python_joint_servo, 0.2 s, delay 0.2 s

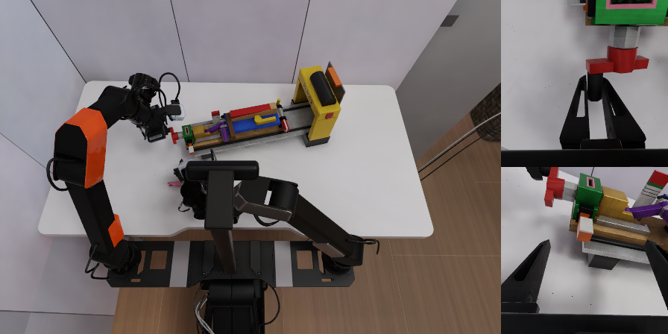R joints 75 135 -65 -57 -63 -5, 278 109 75, 97 19 -14, 22 -94 26, 96. L joints -16 108 -87 46 -6 61, 363 214 92, 28 -19 -94, -94 -25 -23, 14. Camera -178 -37 896, 46 -2 -89, -1 -100 2
right.servo_j([1.301, 2.360, -1.140, -0.999, -1.107, -0.085])
right.gripper.move(0.096)
left.servo_j([-0.277, 1.883, -1.516, 0.809, -0.099, 1.059])
left.gripper.move(0.014)

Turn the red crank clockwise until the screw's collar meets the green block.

right.gripper.move(0.097)
left.servo_j([-0.298, 1.841, -1.511, 0.842, -0.092, 1.039])
left.gripper.move(0.009)
